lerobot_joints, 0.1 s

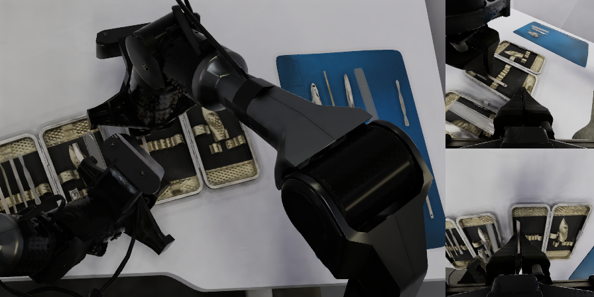R joints 28 116 -72 -2 51 18, 318 -112 38, 0 0 -100, 25 -97 0, 4. L joints -66 125 -57 -24 -27 9, 243 -134 18, 46 -64 -62, -76 -65 11, 0. Camera 2 -13 851, 32 -23 -92, -6 -97 22
{"right_j1.pos": 28.4, "right_j2.pos": 116.0, "right_j3.pos": -72.3, "right_j4.pos": -2.2, "right_j5.pos": 51.3, "right_j6.pos": 18.3, "right_grip.pos": 4, "left_j1.pos": -65.5, "left_j2.pos": 124.6, "left_j3.pos": -57.3, "left_j4.pos": -24.1, "left_j5.pos": -27.4, "left_j6.pos": 8.8, "left_grip.pos": 0}

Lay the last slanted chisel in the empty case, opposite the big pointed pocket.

{"right_j1.pos": 28.1, "right_j2.pos": 117.1, "right_j3.pos": -71.5, "right_j4.pos": -1.7, "right_j5.pos": 49.1, "right_j6.pos": 17.8, "right_grip.pos": 0, "left_j1.pos": -65.5, "left_j2.pos": 124.8, "left_j3.pos": -57.4, "left_j4.pos": -24.9, "left_j5.pos": -26.3, "left_j6.pos": 9.1, "left_grip.pos": 0}
